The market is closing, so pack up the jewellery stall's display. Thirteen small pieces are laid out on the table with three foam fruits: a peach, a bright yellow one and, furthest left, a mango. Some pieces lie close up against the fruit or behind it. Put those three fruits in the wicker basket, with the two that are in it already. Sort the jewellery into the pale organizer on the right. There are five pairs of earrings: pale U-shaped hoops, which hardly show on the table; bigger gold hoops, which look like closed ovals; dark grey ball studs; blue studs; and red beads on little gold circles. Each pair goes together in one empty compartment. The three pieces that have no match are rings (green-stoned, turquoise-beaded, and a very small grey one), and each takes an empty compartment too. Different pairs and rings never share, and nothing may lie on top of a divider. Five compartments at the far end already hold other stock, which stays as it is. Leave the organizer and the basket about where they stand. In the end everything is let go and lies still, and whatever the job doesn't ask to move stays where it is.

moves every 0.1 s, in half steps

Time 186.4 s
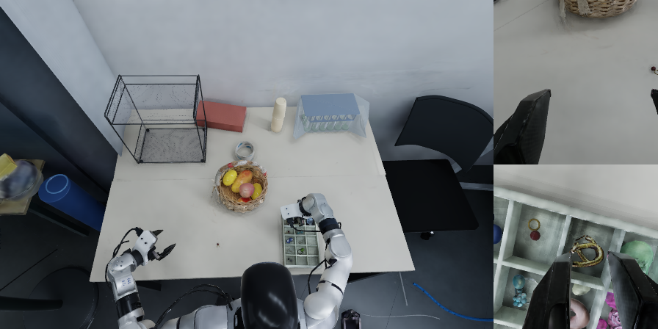C561 R545762326463593491479501598022e569707286 L436733303558550564574499433063e433707233

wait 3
R500500500499500499514
R500500500499500499506
hold
R500504497
R500504497
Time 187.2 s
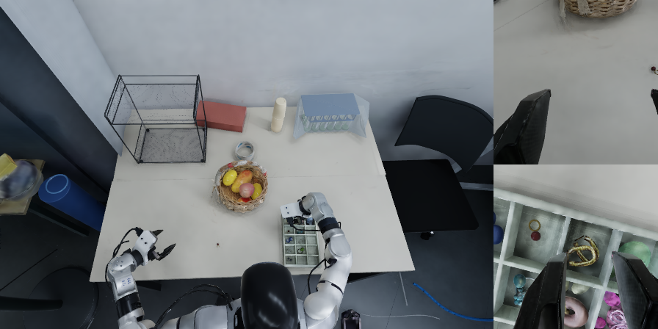C561 R544761326463593491479501598028e569706286 L436733303558550564574499433063e433707233

R503504497
R503504497
R496480496
R490456492499500501500
R458456484498502510505
R432470478498504518506
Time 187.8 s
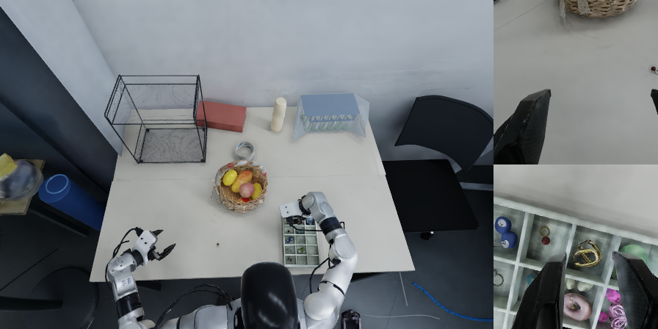C561 R542756324462592490480502598030e571704285 L436733303558550564574499433063e433707233

R419482476498504521500
R419492474496506522500
R418494472496508522500
R414496471497508524500
R411494470497506524500
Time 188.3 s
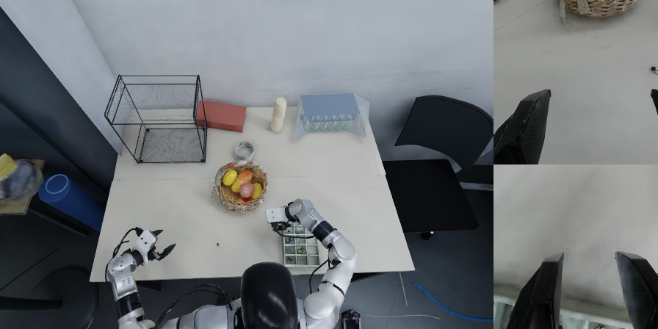C561 R524756318449585490484502599033e571706284 L436733303558550564574499433063e433707233

R412494472497506524500
R413494473497506524500
R413494473497506524500
R413494473499508523500
R416494476499508523500
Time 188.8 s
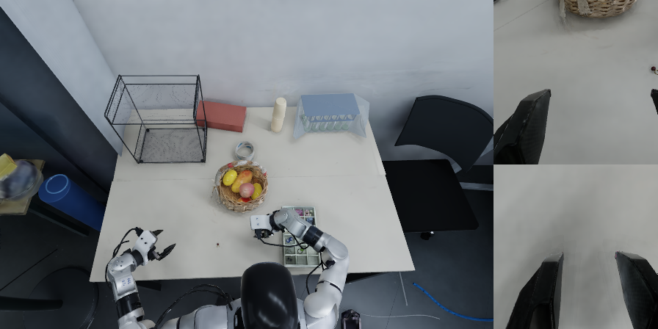C561 R508757312437577491488502599033e568711285 L436733303558550564574499433063e433707233

R416494474499508523500
R415492472499506525500
R422492474499506523500
R444490483501504518500
R455490489502504514500
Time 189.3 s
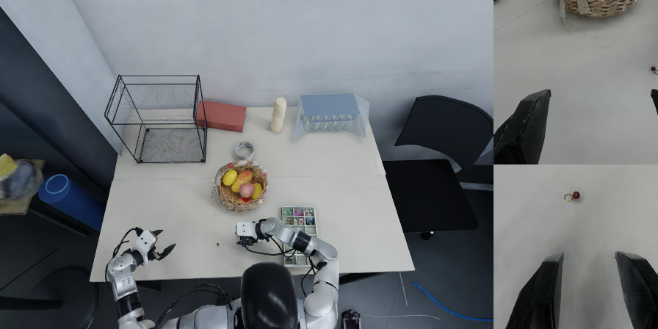C561 R491758307426567494493502600033e561718284 L436733303558550564574499433063e433707233

R457490488501504513500
R454490485499502514500
R464492487499502511500
R472492493501502510500
R475490493501502510500
